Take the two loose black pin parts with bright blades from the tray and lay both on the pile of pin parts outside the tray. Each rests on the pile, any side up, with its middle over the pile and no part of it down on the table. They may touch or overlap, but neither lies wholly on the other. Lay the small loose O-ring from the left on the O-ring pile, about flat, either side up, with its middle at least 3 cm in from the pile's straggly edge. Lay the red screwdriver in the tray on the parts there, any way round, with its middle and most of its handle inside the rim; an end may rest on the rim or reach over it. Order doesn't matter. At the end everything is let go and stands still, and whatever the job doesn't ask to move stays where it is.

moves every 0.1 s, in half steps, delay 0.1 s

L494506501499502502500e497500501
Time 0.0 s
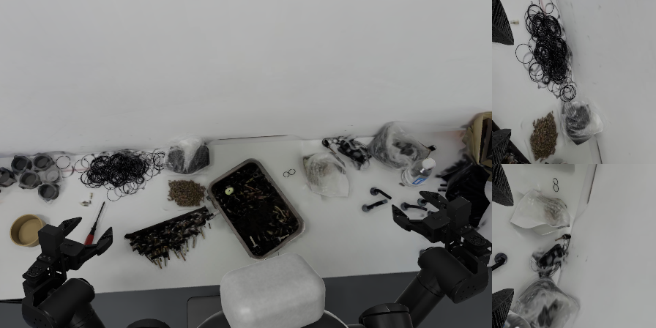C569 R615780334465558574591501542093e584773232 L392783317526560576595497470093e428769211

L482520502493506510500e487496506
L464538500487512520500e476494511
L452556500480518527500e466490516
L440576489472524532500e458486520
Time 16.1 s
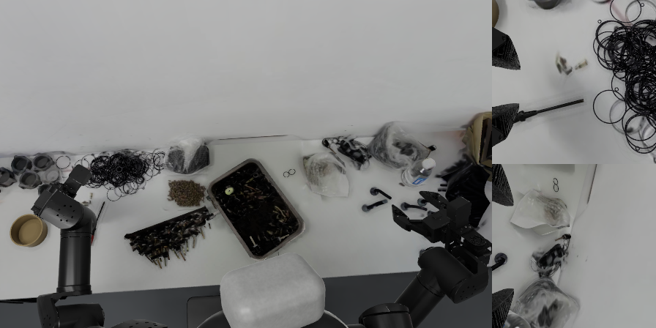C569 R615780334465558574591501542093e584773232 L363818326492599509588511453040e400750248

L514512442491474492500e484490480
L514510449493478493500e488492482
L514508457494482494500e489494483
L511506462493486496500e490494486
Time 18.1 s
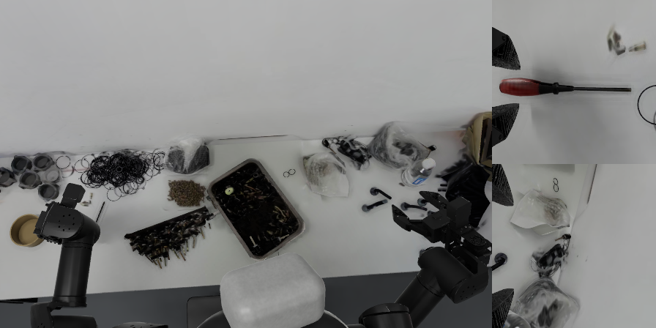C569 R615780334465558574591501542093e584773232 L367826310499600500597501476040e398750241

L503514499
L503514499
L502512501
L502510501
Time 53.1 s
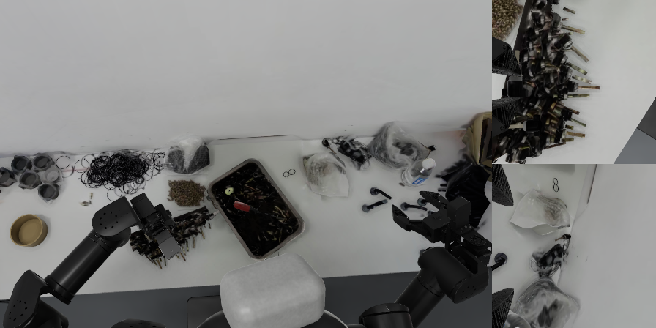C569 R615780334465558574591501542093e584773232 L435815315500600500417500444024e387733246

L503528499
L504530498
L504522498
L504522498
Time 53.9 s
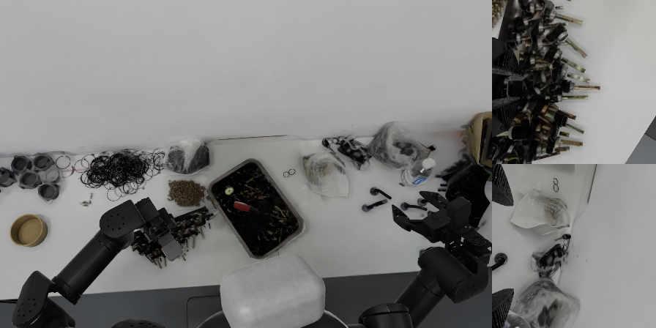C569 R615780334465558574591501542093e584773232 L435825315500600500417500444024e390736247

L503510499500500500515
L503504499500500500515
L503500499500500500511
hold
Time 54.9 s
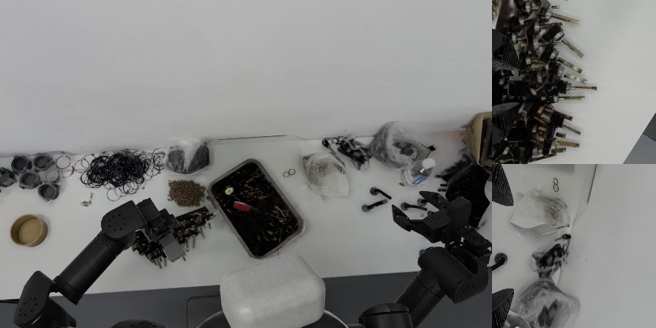C569 R615780334465558574591501542093e584773232 L435826314500600499417500444037e390737247

L497420508502500501528
L496416509503500499521
L496418509503500499508
L495450508
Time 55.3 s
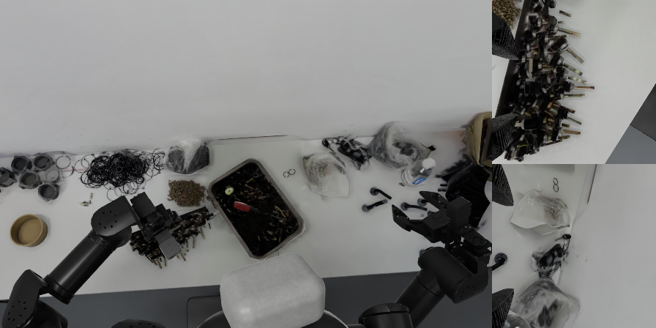C569 R615780334465558574591501542093e584773232 L436810314501600499417500444064e387731246

L497480508
L498496503
L498498503
L498498503
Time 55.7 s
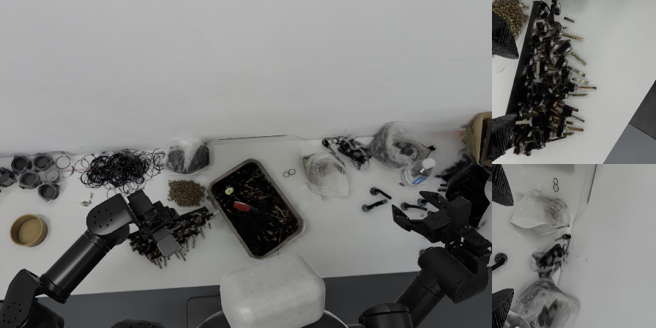C569 R615780334465558574591501542093e584773232 L435806315501600500417500444065e386730246

L498498503
L498498503
L498498503
hold
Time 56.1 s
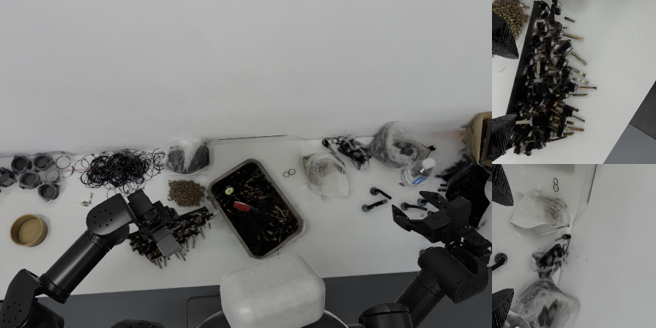C569 R615780334465558574591501542093e584773232 L435806315500600500417500444065e386730246

hold
hold
hold
hold
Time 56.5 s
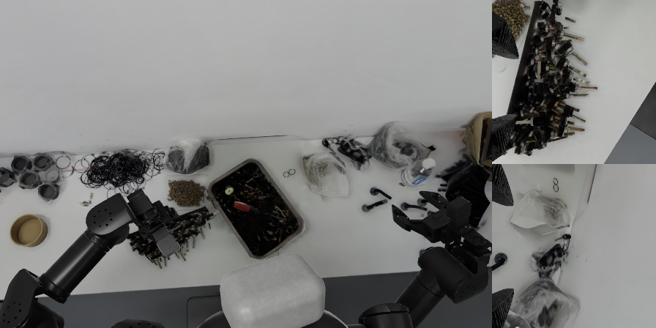C569 R615780334465558574591501542093e584773232 L435806315500600500417500444065e386729247

hold
hold
hold
hold
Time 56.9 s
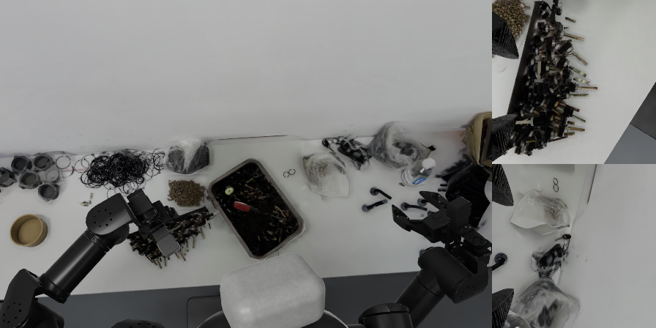C569 R615780334465558574591501542093e584773232 L435806315500600500417500444065e386729247

done
